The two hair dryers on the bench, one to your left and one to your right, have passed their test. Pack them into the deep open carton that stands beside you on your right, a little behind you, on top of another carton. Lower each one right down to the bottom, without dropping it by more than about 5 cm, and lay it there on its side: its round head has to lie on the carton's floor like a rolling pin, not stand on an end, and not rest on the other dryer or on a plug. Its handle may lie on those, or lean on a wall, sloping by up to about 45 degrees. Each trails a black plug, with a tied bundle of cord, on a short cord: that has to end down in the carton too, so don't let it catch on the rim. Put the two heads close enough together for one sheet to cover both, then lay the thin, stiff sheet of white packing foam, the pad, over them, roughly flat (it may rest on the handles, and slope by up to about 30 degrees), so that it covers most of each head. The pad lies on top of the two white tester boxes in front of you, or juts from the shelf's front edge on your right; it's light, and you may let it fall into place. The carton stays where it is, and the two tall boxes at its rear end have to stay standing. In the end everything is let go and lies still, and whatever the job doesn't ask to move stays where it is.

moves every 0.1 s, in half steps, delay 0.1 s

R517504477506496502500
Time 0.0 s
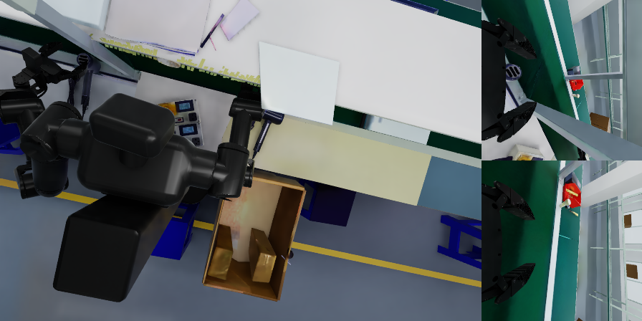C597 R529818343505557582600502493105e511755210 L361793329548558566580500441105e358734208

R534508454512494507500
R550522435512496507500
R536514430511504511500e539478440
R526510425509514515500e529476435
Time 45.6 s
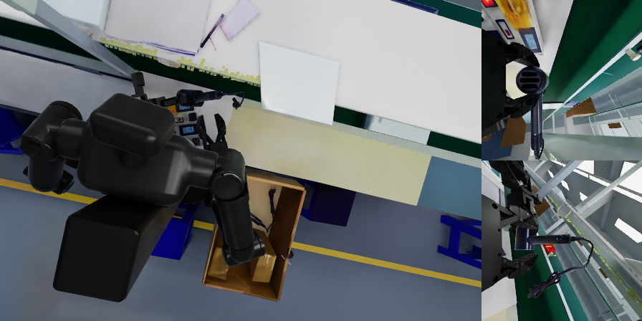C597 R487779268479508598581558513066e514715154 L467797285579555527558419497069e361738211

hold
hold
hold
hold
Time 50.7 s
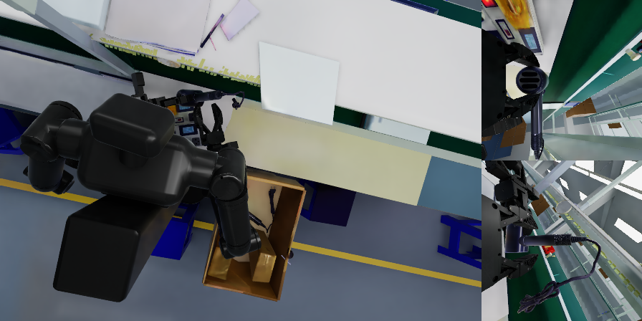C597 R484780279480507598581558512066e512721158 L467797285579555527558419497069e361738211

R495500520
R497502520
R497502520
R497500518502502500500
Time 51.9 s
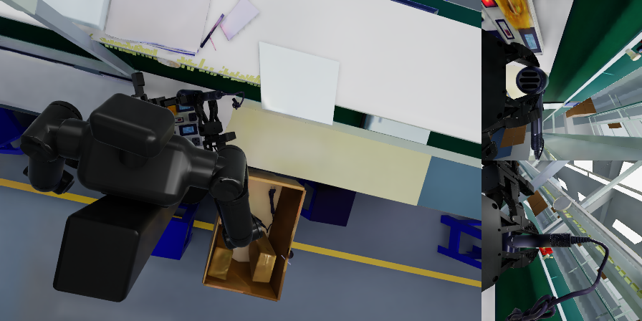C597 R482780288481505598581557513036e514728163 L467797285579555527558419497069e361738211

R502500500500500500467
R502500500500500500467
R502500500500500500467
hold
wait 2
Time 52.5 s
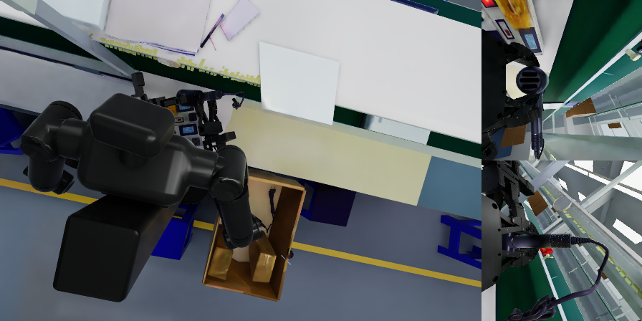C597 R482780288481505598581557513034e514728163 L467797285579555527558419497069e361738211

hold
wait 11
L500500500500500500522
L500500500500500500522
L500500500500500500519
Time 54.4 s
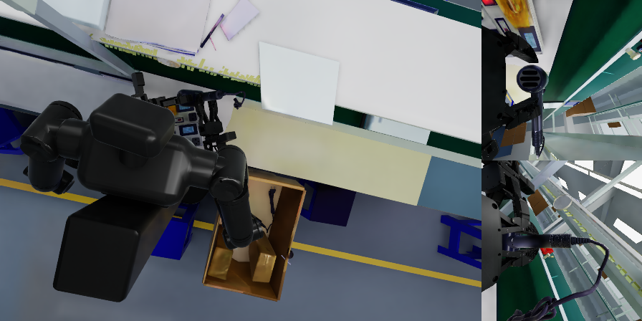C597 R483781288481506598581557512034e515728163 L467796285579555527557418497090e361738211

hold
L484492495
L469480488
R517496489498504502490 L459472486
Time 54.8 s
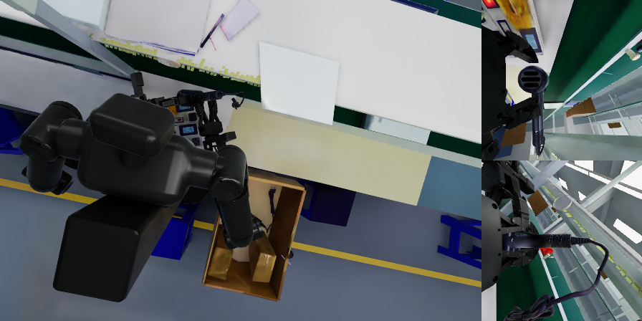C597 R483781288481506598581557513034e515727163 L466795284579555527558418497090e359737211

R533496478496506504490 L459472488
R550496467492510504490 L446486503500498502500
R556492459490510503490 L433500516502496502500
R558490457490510505490 L429506522502496504500
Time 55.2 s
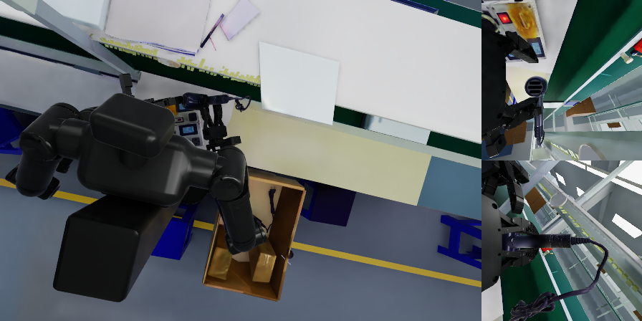C597 R490779283485508599580560507034e517722160 L456791283579555528558418497090e352730209

R558490455492510506490 L429508520500496504500
R557488453492512504490 L427508522502496504500
R553488453492512502490 L425510520502496504500
R551486451492512502490 L437506519500496504500
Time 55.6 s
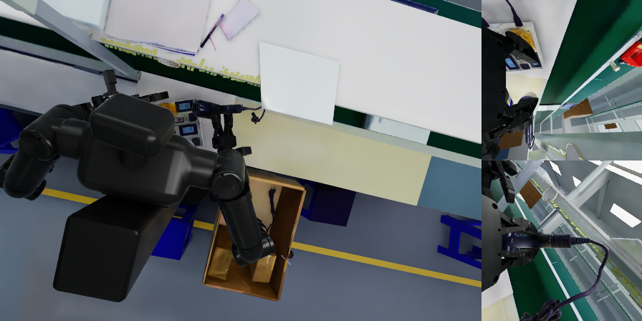C597 R501776274493514599578563497034e522712155 L442792288577556530559420498090e346724209

R551484449492512502490 L445506515
R547482448492512502490 L451504513502496502500
R543478448492512502490 L468504508
R541476446492512502490 L486502501
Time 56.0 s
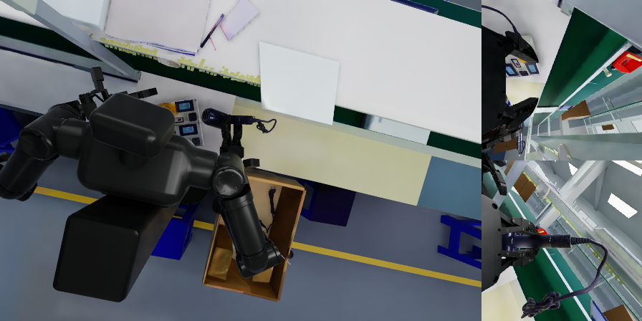C597 R512772264502518598576564486034e525700151 L432793291576557532561420499090e342720209

R541474446492512500490 L496500502
R537474444490512499490
R535472442490510499490
R533472444492510498490
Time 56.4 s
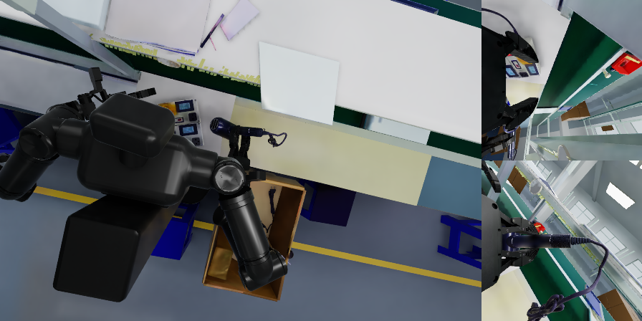C597 R520766253511524597574563476034e526687149 L431793291575557532561421499090e342719209

R529470443490510497490
R527470439490512499490
R527470439490510499490
R525472439488510497490
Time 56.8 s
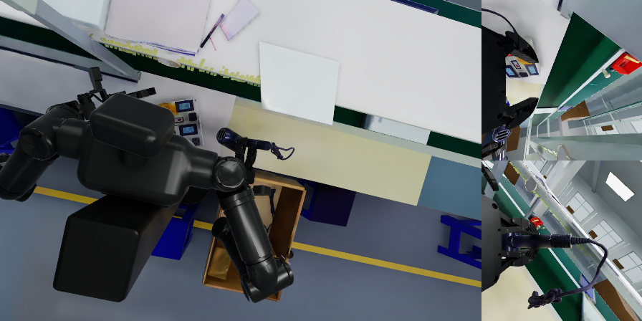C597 R526760242519529594572561467034e527674150 L431793291575557533561421499090e342719209

R523470439488510497490e491430510
R523470439488512499490
R521474435488514497490
R518478431486512499490
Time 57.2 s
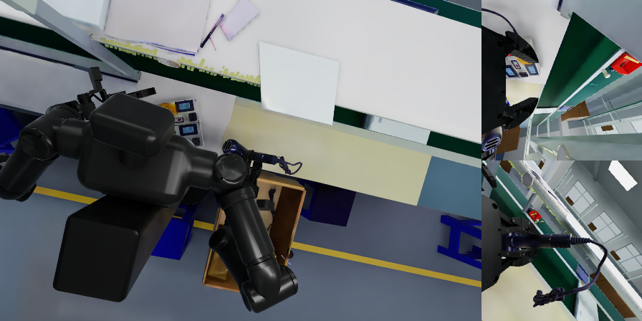C597 R531753230527535590570557457034e526661152 L431793291575557533561421499090e342719209

R516482429486512499490
R510486428486514499490
R506492424486514501490
R504494424486514501490
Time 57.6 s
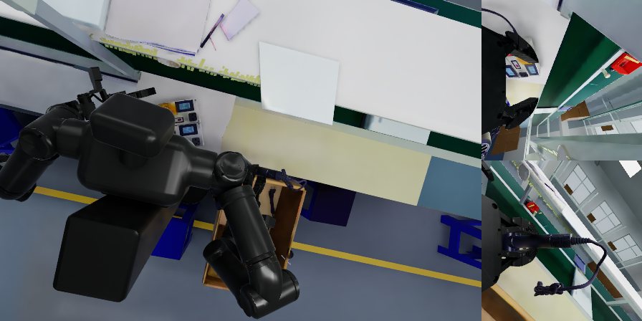C597 R534749216536541584566552446034e524652154 L431793291575557533561421499090e342719209

R502498424486514499490e452462505
R500500422486514499490e440462505
R502498422486514497490
R498500426486514497490
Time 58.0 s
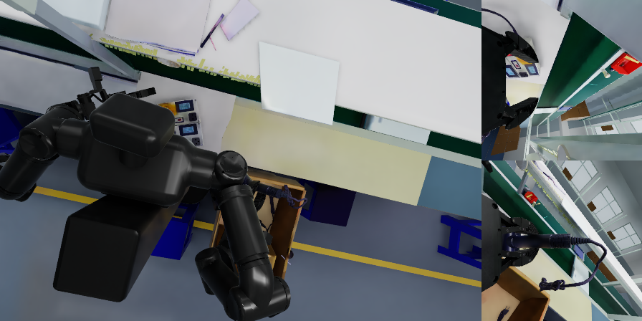C597 R535747201545548576560547435034e517646155 L431793291575557533561421499090e342719209

R496504422486514497490
R496506422486514499490
R496514426486514499490e460492500
R496520428486514499490e456500496
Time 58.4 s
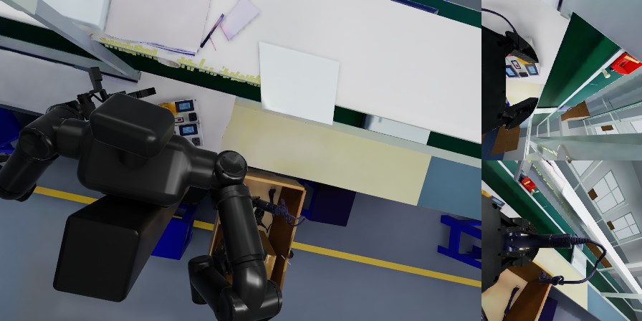C597 R535748186553553566553540425034e512644156 L431793291575557533561421499090e342719209

R500522426486514497490
R501536438488510501490
R501552446490510503490
R503556450490508503490
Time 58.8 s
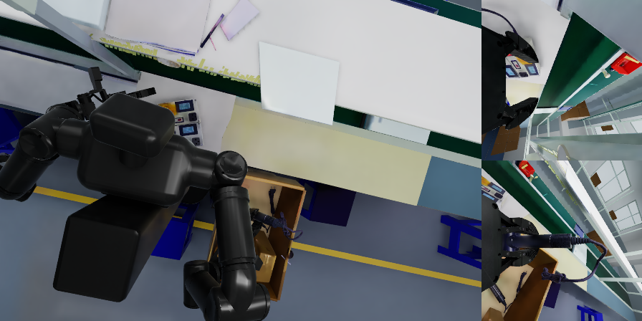C597 R535754173558558557546534418034e506646154 L431793291575557533561421499090e342719209

R506562462490506505490
R511568473490504505490
R513566483494500506490e525550481
R509542488e525534489
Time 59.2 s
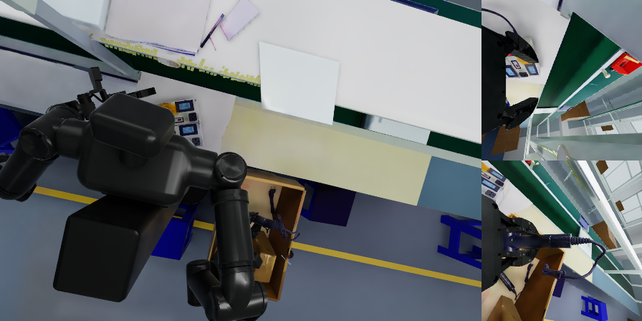C597 R536767167558564550542530414034e506653151 L431793291575557533561421499090e342719209

R507536490494500504490
R507540488492500504490
R506538492494498504490
R506530492
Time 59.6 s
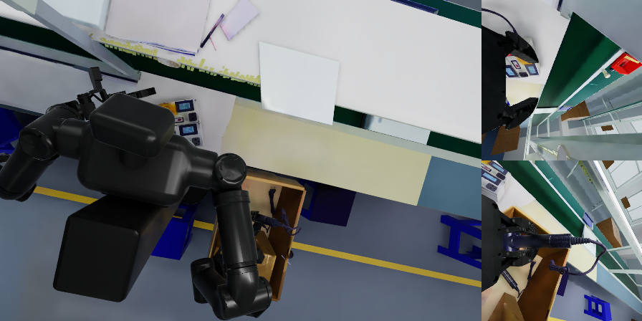C597 R537775166557567548541528413034e510659149 L431793291575557533561421499090e342719209

R506524492
R506522492496500502490
R507518490e516512499
R504514492
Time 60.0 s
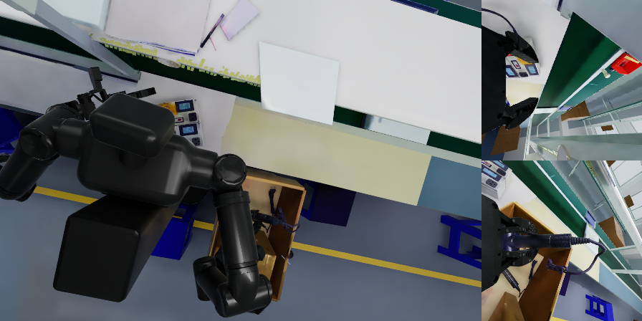C597 R538779165556568548541527413034e511663148 L431793291575557533561421499090e342719209

R502514492496502502490
R502514492
R502514496
R500512494496500502490
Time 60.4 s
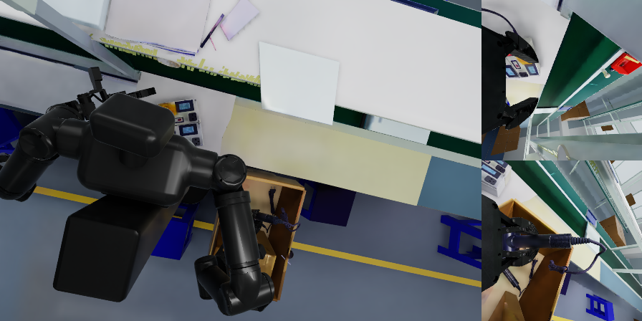C597 R539782165556569547540527413034e512664148 L431793291575557533561421499090e342719209

R500506492
R500502492
R500502492
R500502492
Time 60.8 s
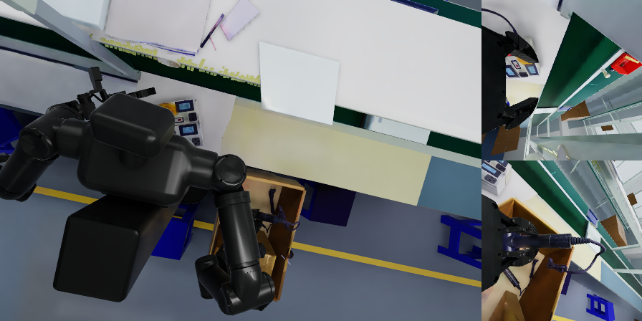C597 R539782165555569546541526412034e513665148 L431793291575557533561421499090e342719209

R500502494
R500502494
R500500496
hold
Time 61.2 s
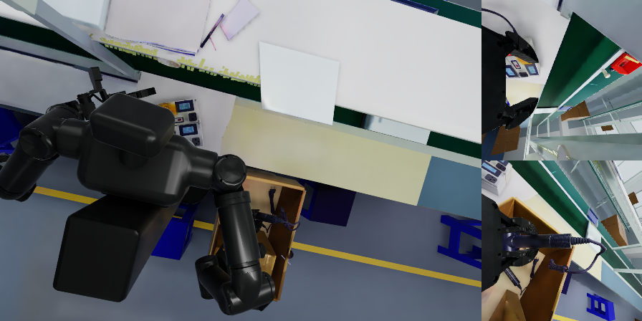C597 R539783165555570546540526412034e513665148 L431793291575557533561421499090e342719209

hold
hold
hold
hold
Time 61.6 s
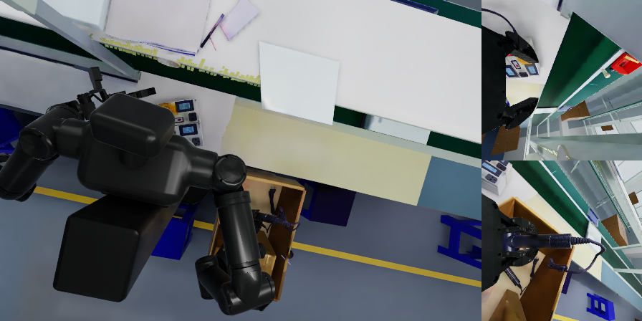C597 R539783164555570546540525412034e513665148 L431793291575557533561421499090e342719209

hold
hold
hold
hold
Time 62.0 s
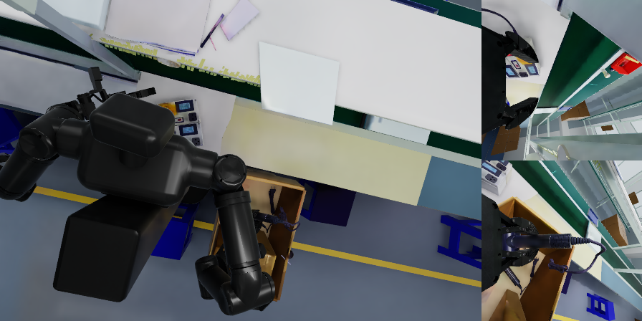C597 R539783164555570546540525412034e513665148 L431793291575557533561421499090e342719209

hold
hold
hold
hold
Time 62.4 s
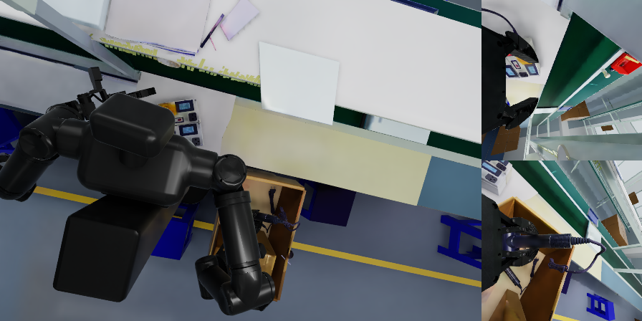C597 R539783164555570546540525412034e513665148 L431793291575557533561421499090e342719209

hold
hold
hold
hold
hold
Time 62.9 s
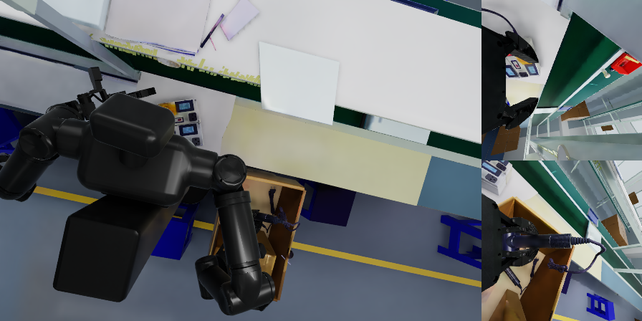C597 R539783164555570546540525412034e513665148 L431793291575557533561421499090e342719209

hold
hold
hold
hold
hold
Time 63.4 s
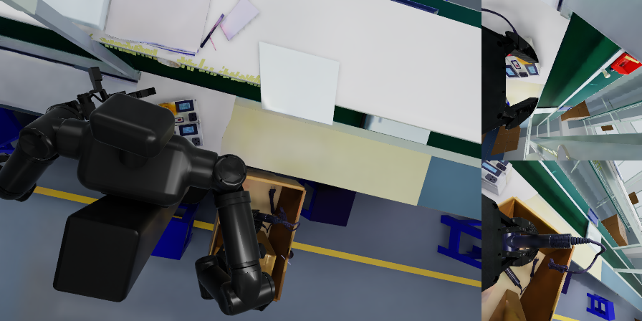C597 R539783164555570545540525412034e513665148 L431793291575557533561421499090e342719209

hold
hold
hold
hold
hold
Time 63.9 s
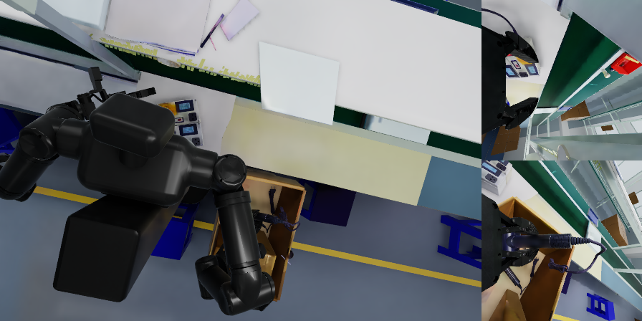C597 R539783164555570545540525412034e513666148 L431793291575557533561421499090e342719209

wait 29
R504530502500498502490
R510560505500496502490
R514570509502494502490
R511572511500496504490
R509572513
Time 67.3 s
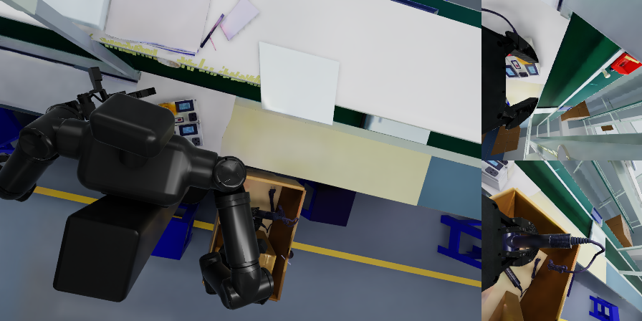C597 R541794164553571546542526413034e513673147 L431793291575557533561421499090e342719209

R507570514500500504490
R505572512498502508490
R505572512497504510490
R505570514498506508490
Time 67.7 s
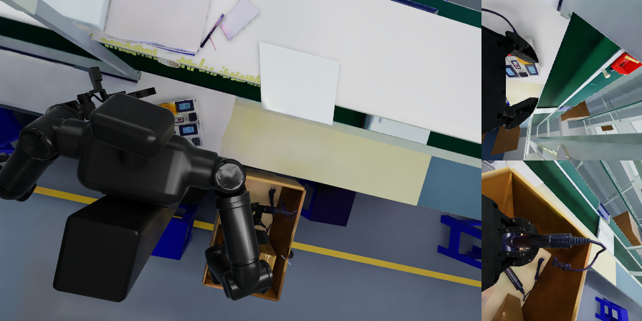C597 R542809166550575544540526412034e515684147 L431793291575557533561421499090e342719209

R503570516495506510490
R503572516495508512490
R505570516495508512490e504538506
R501570518493508514490e502538508
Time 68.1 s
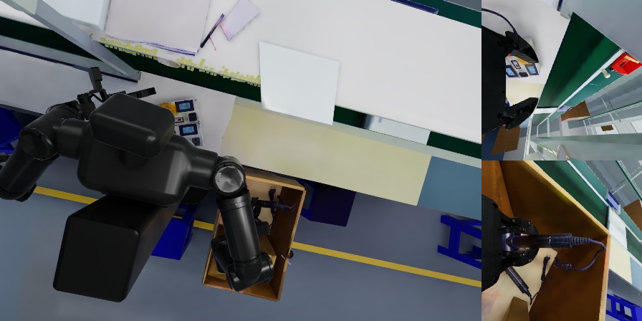C597 R543823168546580538533525409034e517693148 L431793291575557533561421499090e342719209

R503570518491510512490
R503568520493512512490
R499570520493512516490
R495570518491512518490
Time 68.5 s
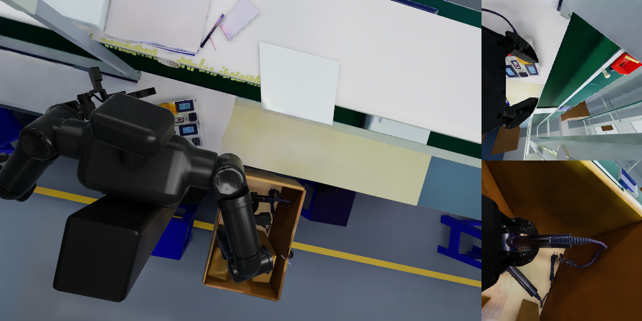C597 R543838170540587529522522405034e519700150 L431793291575557533561421499090e342719209

R499540516494506508490
R505540514495514510490
R504558508495526520490
R509546515497522514490
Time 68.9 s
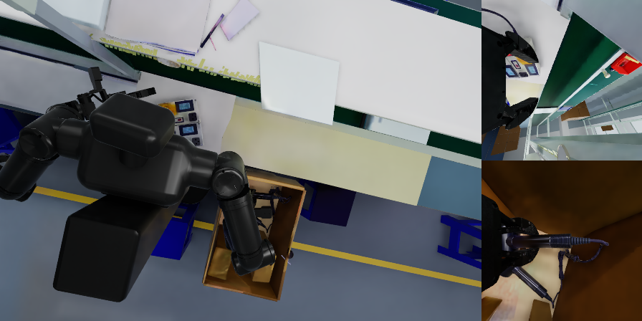C597 R542849171533592519509517402034e521706152 L431793291575557533561421499090e342719209

R511526511498518506490
R504520500496518508490
R504520500498518508490
R504522500497526510490e490514503
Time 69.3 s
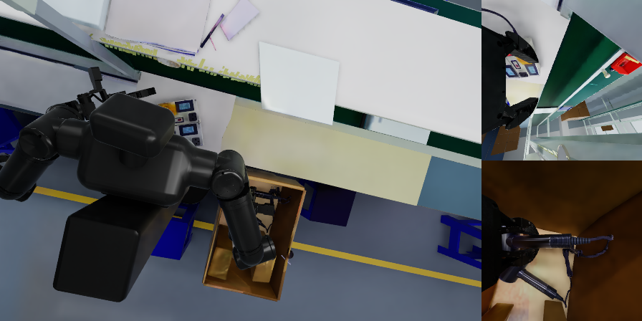C597 R543855172528595513493515401034e522710154 L431793291575557533561421499090e342719209

R502526494495534514490
R502526492499536514490
R503524490501534512490
R501524482501534512490
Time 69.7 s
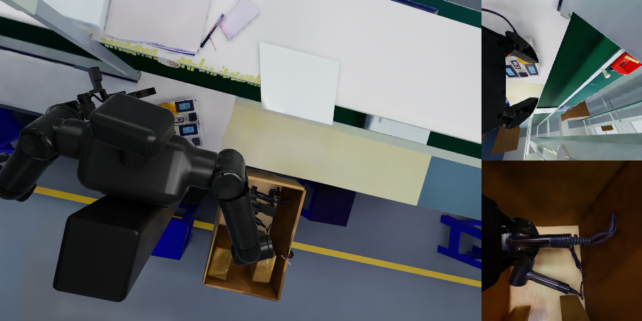C597 R542860170521598505469511406034e521713155 L431793291575557533561421499090e342719209

R503524478501534512490
R513526477501532510490
R517528477501532510490
R519534477502532508490
